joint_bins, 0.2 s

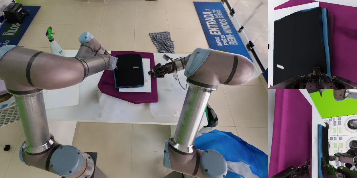R joints 76 -51 93 -81 -30 -51, 590 -77 84, -16 93 -32, 0 33 94, 26. L joints 76 -63 103 -141 -118 -22, 617 160 99, 6 -50 -87, -9 86 -50, 1. Camera -129 42 964, 56 -1 -83, 2 -100 2

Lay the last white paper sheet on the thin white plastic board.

128 127 127 133 129 125 0 128 128 128 128 128 128 1
